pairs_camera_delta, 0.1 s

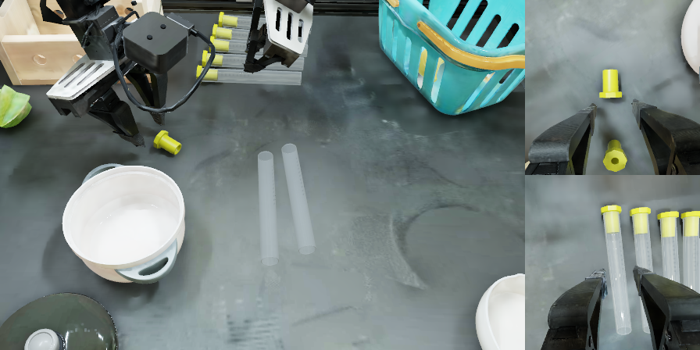R -16 -159 612, -51 39 76, 9 -86 51, 24. L -141 -57 551, 30 71 64, -47 69 -55, 34. Camera 426, 2 -62 -78

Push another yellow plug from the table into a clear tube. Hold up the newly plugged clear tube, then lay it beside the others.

R: position x=+2 y=+5 z=-33 rotation rx=-4.0 ry=+3.5 rz=+5.4 grip=-1 | L: position x=+9 y=+3 z=+2 rotation rx=+0.0 ry=+0.9 rz=+1.1 grip=-1
